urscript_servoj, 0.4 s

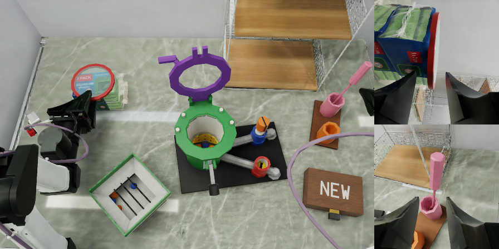R joints -33 100 55 32 -52 0, 447 -434 178, 93 33 -14, 31 -93 -17, 40. L joints 6 108 25 77 3 -90, 432 316 112, 99 8 -10, 10 1 99, 42. Camera 6 -4 869, 43 5 -90, 5 -100 -3
servoj([-0.5773, 1.7433, 0.9540, 0.5525, -0.9025, -0.0062]) # right
rq_move(136) # right
servoj([0.1031, 1.8827, 0.4290, 1.3501, 0.0520, -1.5680]) # left
rq_move(129) # left

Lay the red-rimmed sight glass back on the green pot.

rq_move(134) # right
servoj([0.1032, 1.8883, 0.4276, 1.3664, 0.0517, -1.5708]) # left
rq_move(255) # left
